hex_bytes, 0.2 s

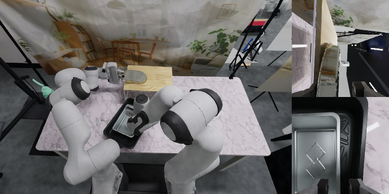R -45 1000 501, -7 100 3, 91 8 -41, 27. L -177 909 845, 100 1 -6, 1 -100 4, 33. Camera 1122, 0 82 57, 100 0 0

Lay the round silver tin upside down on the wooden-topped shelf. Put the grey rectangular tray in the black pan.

800800800800800800A7E8067CF800800800800869
